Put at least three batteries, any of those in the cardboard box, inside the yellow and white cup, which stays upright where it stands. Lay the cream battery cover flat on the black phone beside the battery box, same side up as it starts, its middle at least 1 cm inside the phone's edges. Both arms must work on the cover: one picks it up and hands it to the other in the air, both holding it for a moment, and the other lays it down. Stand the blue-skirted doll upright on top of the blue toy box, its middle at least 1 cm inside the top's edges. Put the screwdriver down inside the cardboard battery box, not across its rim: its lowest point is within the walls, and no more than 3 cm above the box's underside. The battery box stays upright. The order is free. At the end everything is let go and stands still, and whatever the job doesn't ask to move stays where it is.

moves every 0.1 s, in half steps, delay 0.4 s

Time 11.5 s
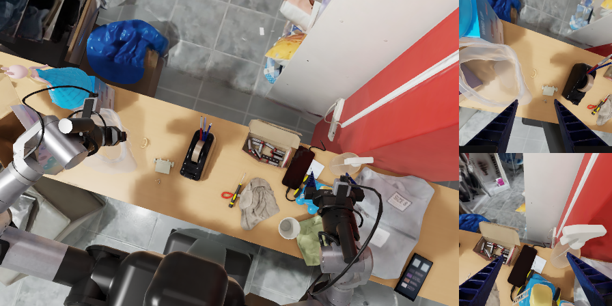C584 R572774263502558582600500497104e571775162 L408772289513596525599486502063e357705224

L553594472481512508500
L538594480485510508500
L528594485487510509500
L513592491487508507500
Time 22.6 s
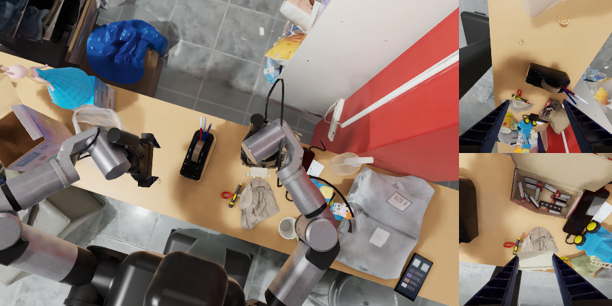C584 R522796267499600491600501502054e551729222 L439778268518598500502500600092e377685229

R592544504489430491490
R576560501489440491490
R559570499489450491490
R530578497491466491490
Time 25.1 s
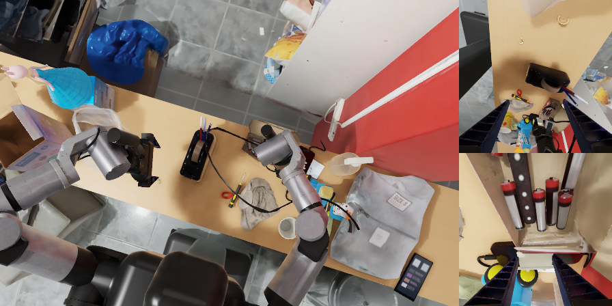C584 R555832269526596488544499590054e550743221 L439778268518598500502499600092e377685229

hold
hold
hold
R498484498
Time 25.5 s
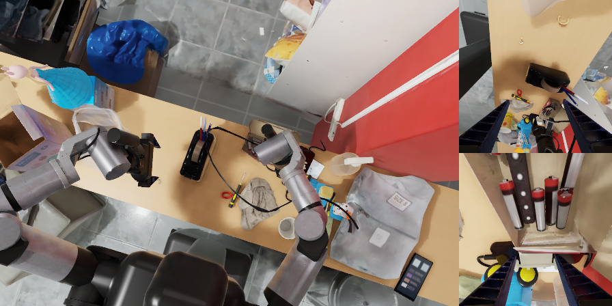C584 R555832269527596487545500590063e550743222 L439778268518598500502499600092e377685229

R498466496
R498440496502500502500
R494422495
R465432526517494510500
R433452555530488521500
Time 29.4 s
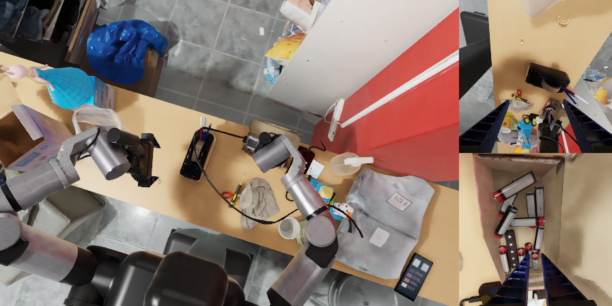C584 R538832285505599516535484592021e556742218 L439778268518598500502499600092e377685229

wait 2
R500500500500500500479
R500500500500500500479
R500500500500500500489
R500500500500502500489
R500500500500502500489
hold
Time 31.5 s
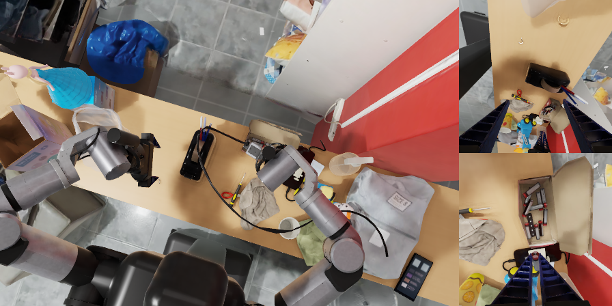C584 R536804270499598518550485585012e569727206 L439778268518598500502499600092e377685229

R517494381504528519490
R516504391504526517490
R511510417503518512490
R509510439501512508490
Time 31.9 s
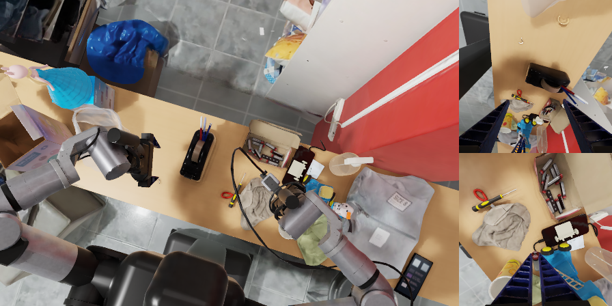C584 R540799243488597523571493570012e583721179 L439778268518598500502499600092e377685229

R504504468500506504490
R503502488
hold
hold
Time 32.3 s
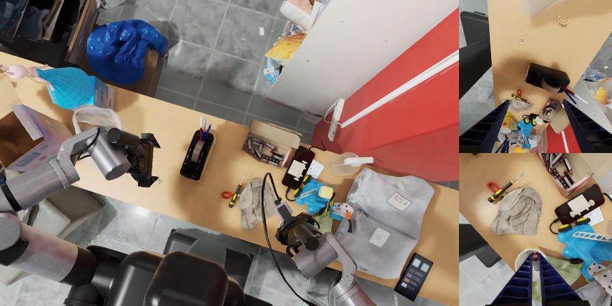C584 R543799225482594528582499557012e583709154 L439778268518598500502499600092e377685229

hold
R505514491
R510530483
R506550485
R501564492
R496566496
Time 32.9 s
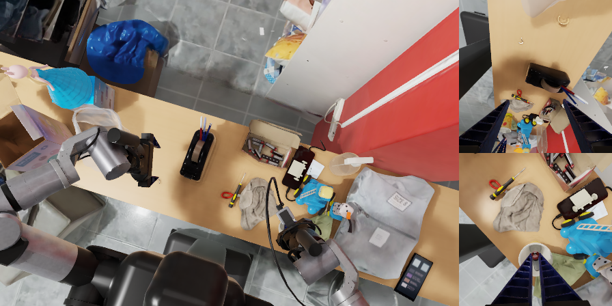C584 R544800221481594529583500555012e582706150 L439778268518598500502499600092e377685229

R498562496
R498548498
R498536498
R500518500
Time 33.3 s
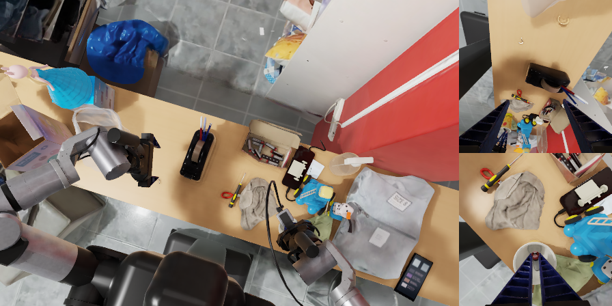C584 R545811219481594529583500556012e583709152 L439778268518598500502499600092e377685229

R498506498
hold
hold
hold
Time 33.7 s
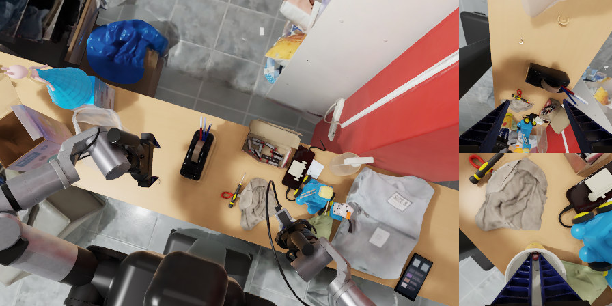C584 R545820219481594529583500556012e585715156 L439778268518598500502499600092e377685229

R498500500500500500514
R498500500500500500508
R500500500500500500505
hold
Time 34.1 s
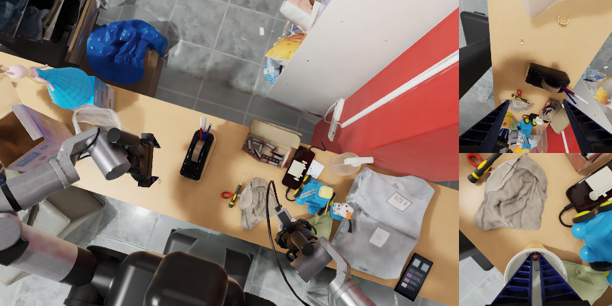C584 R545820219481594528583500555012e585715156 L439778268518598500502499600092e377685229

hold
hold
R500480500
R500460500
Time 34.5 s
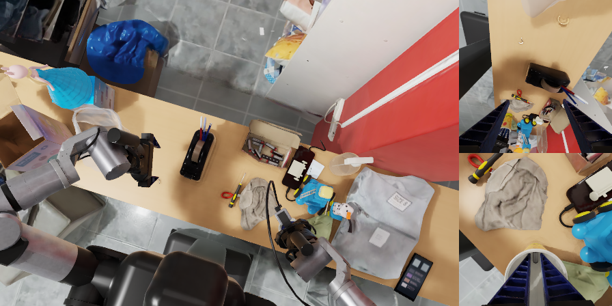C584 R545820219481594529583500555018e585715156 L439778268518598500502499600092e377685229

R501426508
R498404514502502500500
R481430562504514504500
R462464604503522506500
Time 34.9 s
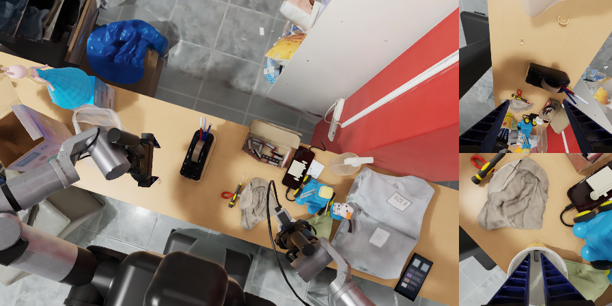C584 R544818219480594528584501555018e585714155 L439778268518598500502499600092e377685229

R450490623503524510500
R451502627503528512500
R450508625501528512500
R451506627501528510500e475576612
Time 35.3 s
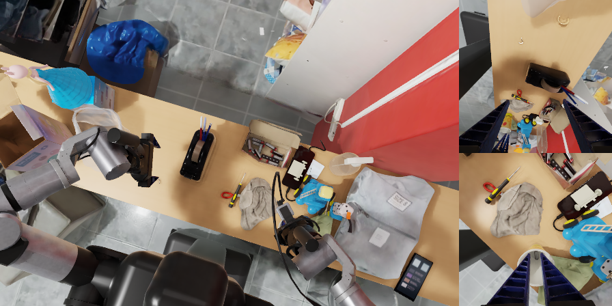C584 R543805223480594528587503550019e583710154 L439778268518598500502499600092e377685229

R452508623501530512500e462572604
R450508623502530514500
R457522610501524510500
R463536596499520506500
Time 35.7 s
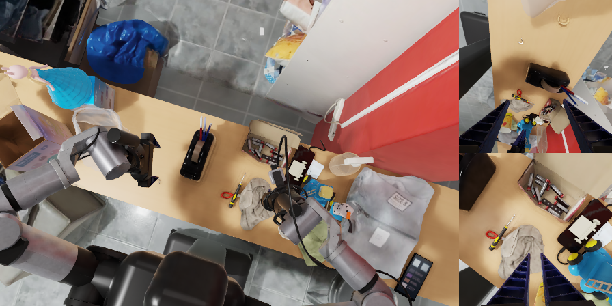C584 R531805249478592533594511532019e585726179 L439778268518598500502499600092e377685229

R474554572500512504500
R478564552502506502500
R488560531
R490548519
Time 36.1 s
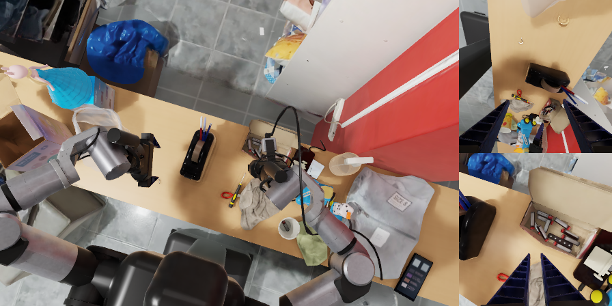C584 R520809276478590538597519511019e575739200 L439778268518598500502499600092e377685229

R499524512
R502508502e494514501
Re498510500
hold
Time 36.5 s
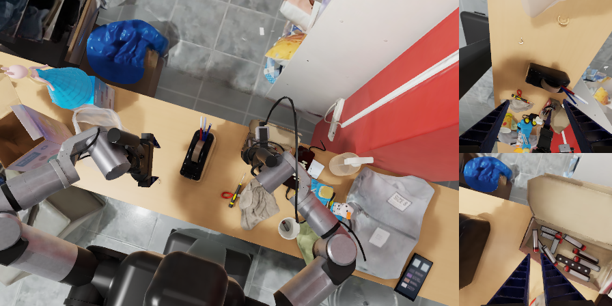C584 R515821286478589539598521507019e567747208 L439778268518598500502499600092e377685229

hold
hold
hold
hold
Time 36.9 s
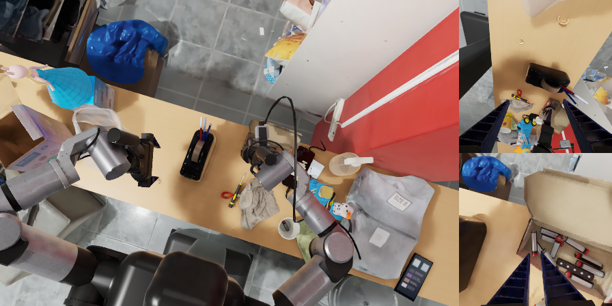C584 R515823286478589539598521507019e566749208 L439778268518598500502499600092e377685229

R495516506
R491530511500498500500
R491534511
R495532511
R495528509
R495526509
R497514506
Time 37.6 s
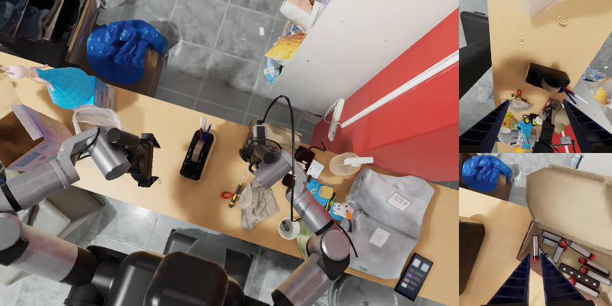C584 R514827288478589539598521508019e564751209 L439778268518598500502499600092e377685229

R500504500
R502500500
hold
R502500500500500500481
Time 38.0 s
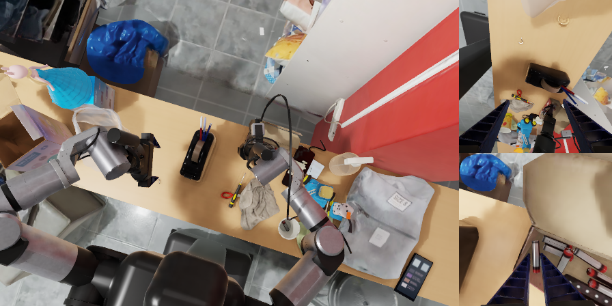C584 R512832290478589539598521508019e561754211 L439778268518598500502499600092e377685229

R502500500500500500481
R502500500500500500489
R502500500500500500489
R502500500500500500489
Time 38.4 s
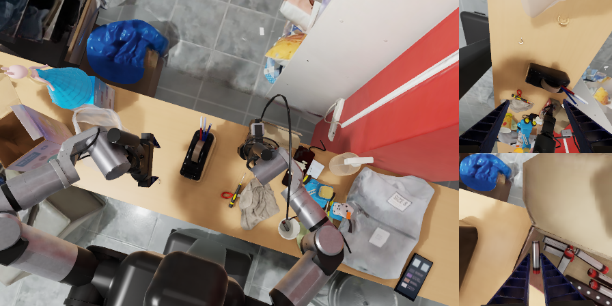C584 R512832290478589539598521508015e561754211 L439778268518598500502499600092e377685229

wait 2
R506482497
R511466491
R517434488
R522414480
R532402463498502498490
R539402444494502497490
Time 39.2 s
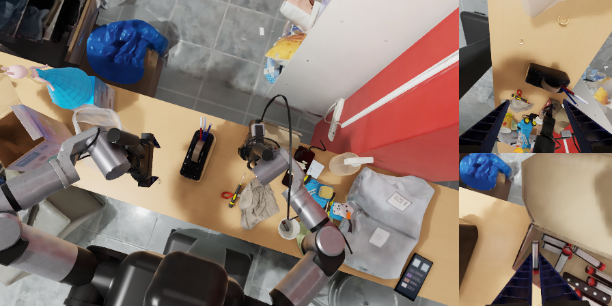C584 R513830289478590539598521508012e562752210 L439778268518598500502499600092e377685229

R542432416489504495490
R546464395485506490490e542476448
R545482382481504490490e539484444
R545482382481506492490
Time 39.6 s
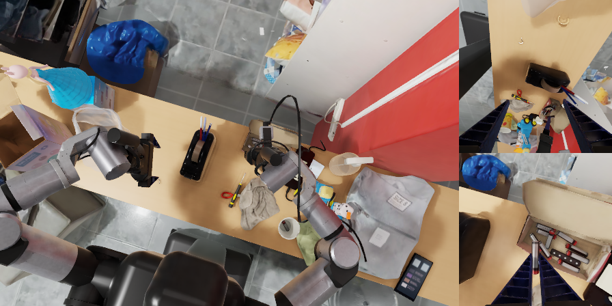C584 R519813282479591537598520506012e570744205 L439778268518598500502499600092e377685229

R547484385481508490490
R547484383479506490490
R547488383479506490490
R547492385481508490490
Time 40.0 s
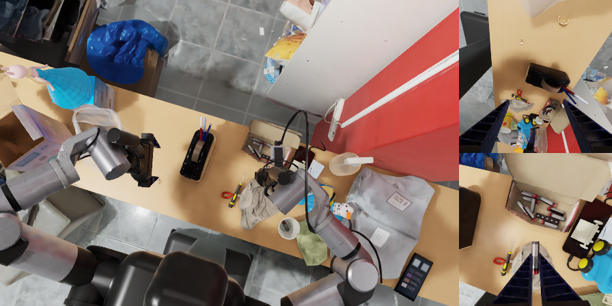C584 R528806263485595528599515501012e577738196 L439778268518598500502499600092e377685229

R542502392483506492490
R539508404483504492490
R528508431487504494490e506490460
R520506450491502495490
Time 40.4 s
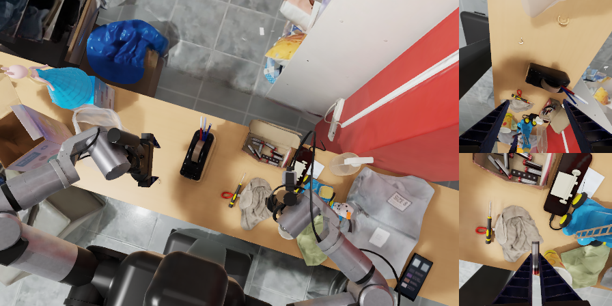C584 R539803235494599512600507493012e584729182 L439778268518598500502499600092e377685229

R509504475
R503502492
hold
hold
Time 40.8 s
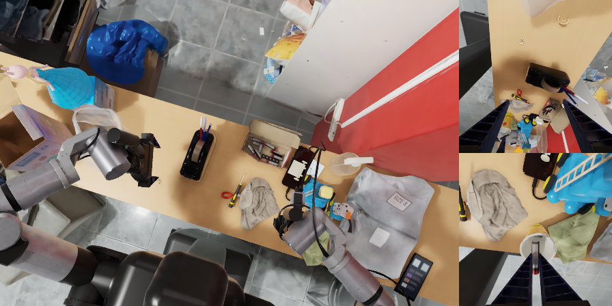C584 R547804218499600501599501489012e586725172 L439778268518598500502499600092e377685229

R500512500
R500526500
R496544498
R496554498
R498552496
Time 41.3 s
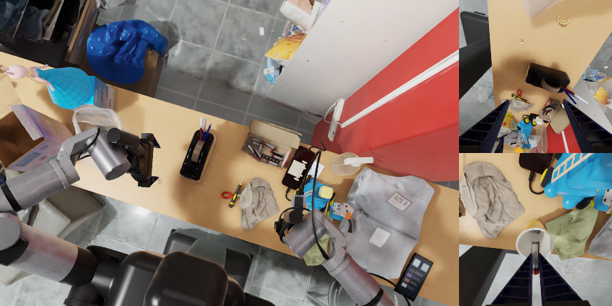C584 R547805216500600500599500489012e586725171 L439778268518598500502499600092e377685229

R498548498
R498538498
R498528498
R498514500
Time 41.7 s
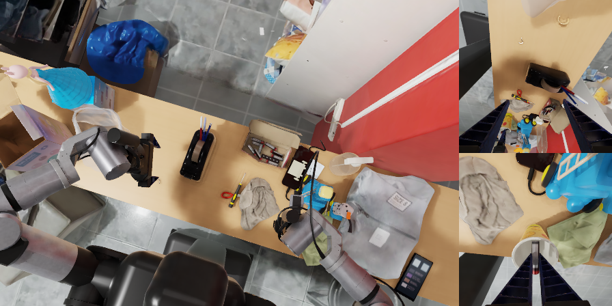C584 R547812216500600500599500489012e586728171 L439778268518598500502499600092e377685229

R498504500
hold
hold
R500500500500502500514
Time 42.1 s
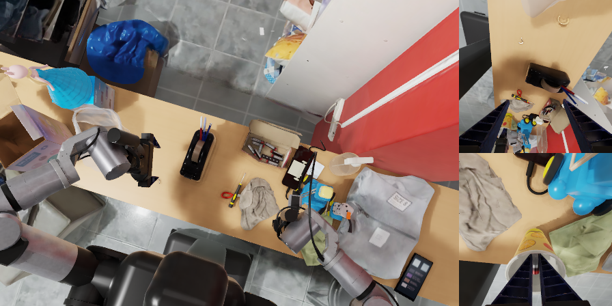C584 R547820216500600500599500489012e586733172 L439778268518598500502499600092e377685229

R500500500500502500508
R500500500500500500505
hold
hold
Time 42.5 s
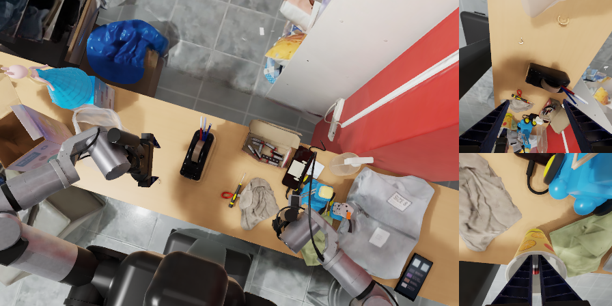C584 R547820216500600500599500489013e586733172 L439778268518598500502499600092e377685229

hold
R500482500
R500464500
R499434506
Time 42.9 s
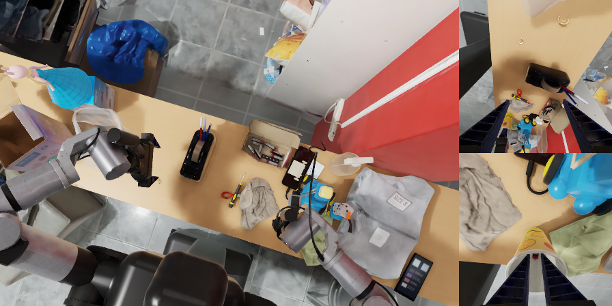C584 R547820216500600500599500489020e586733172 L439778268518598500502499600092e377685229

R499414508
R486428553508502499500
R473450594510506497500
R461478614510508499500
R460496620512508497500
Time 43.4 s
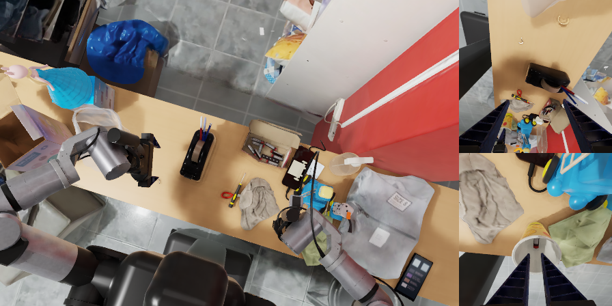C584 R547813215500600498599500488020e586729172 L439778268518598500502499600092e377685229

R459502616510508497500
R458502618510508499500
R460504618510510499500
R460504618508510497500
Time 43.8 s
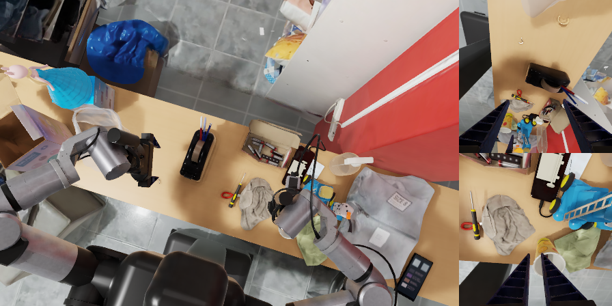C584 R541803235501600506599500484020e582732187 L439778268518598500502499600092e377685229

R460502618508508497500e429492577
R461504616510508499500e426488568
R472520604508508499500
R476538588506508499500
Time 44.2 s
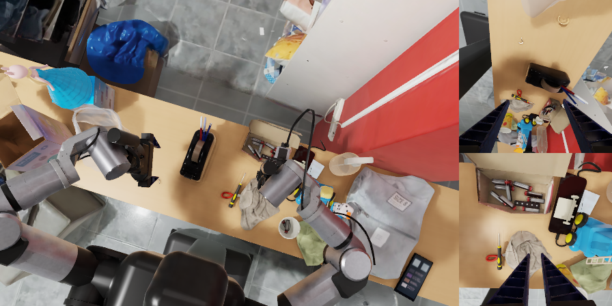C584 R532804260503599513598500478020e571737205 L439778268518598500502499600092e377685229

R492558557504506498500
R500570532
R506564515
R503550508
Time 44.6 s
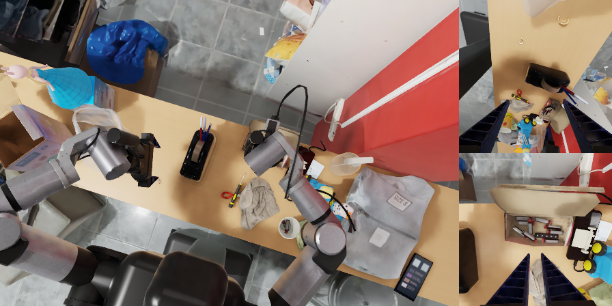C584 R524807283505598519596500474020e557738218 L439778268518598500502499600092e377685229

R502526504
R500510500
hold
hold
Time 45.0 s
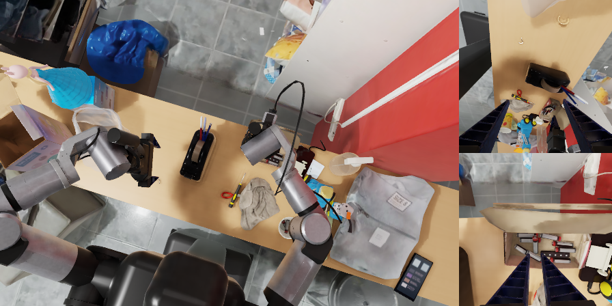C584 R524818289505598520596500472020e550743222 L439778268518598500502499600092e377685229

R500514504
R501530506
R504538504
R504536504
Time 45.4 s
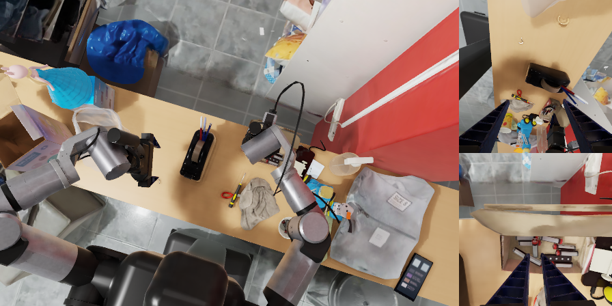C584 R524822290506598520596500472020e549745222 L439778268518598500502499600092e377685229

R502530504
R502526504
R502516502
R500506498
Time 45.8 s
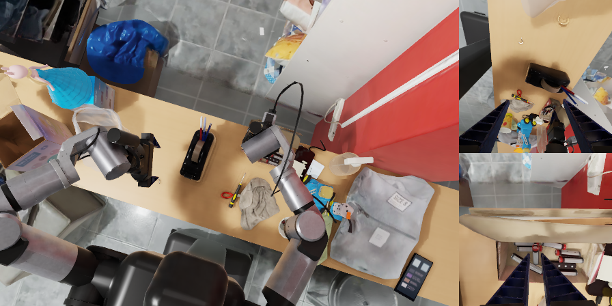C584 R524827291505598521596500472020e547747222 L439778268518598500502499600092e377685229

hold
hold
hold
hold
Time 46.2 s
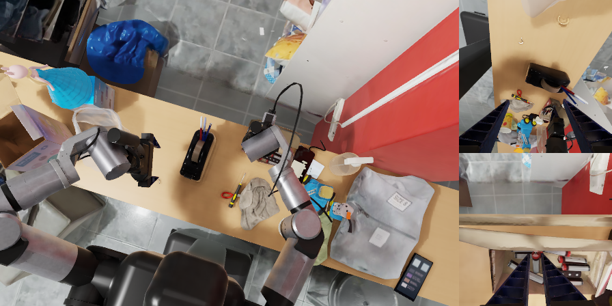C584 R525831292506598520596500472020e545749223 L439778268518598500502499600092e377685229

R502500500500500500480
R502500500500500500480
R502500500500500500489
R502500500500500500489
R502500500500500500489
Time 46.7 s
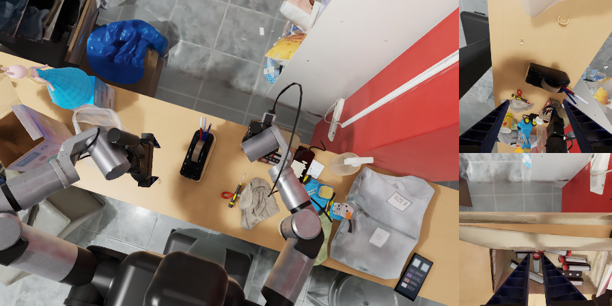C584 R524831292505598520596500472016e545749223 L439778268518598500502499600092e377685229

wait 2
R500482498
R502464496
R498430496
R499408492
R505398472
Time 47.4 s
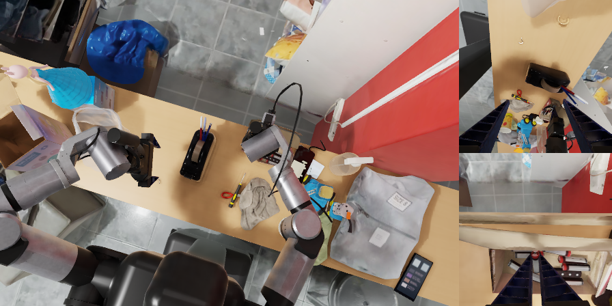C584 R524831292505598520596500472012e545749223 L439778268518598500502499600092e377685229

R512398449
R522432416498498500490
R528466392
R536488379496498500490
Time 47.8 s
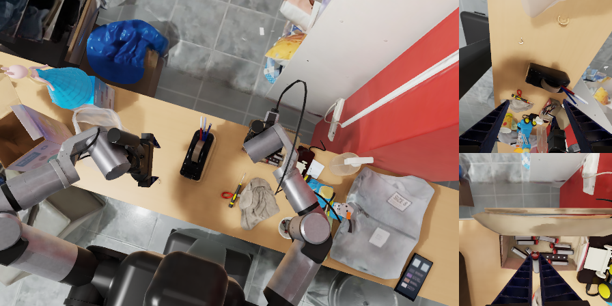C584 R526817289506598520596500472012e551742221 L439778268518598500502499600092e377685229

R534488379496496502490
R534486379
R536486381498498502490
R534492381496500502490
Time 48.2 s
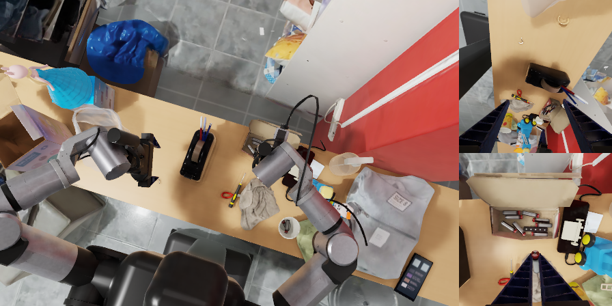C584 R531805273506598519596500471012e565736212 L439778268518598500502499600092e377685229

R536496379
R530502391498498500490
R527508404496498500490
R520510430
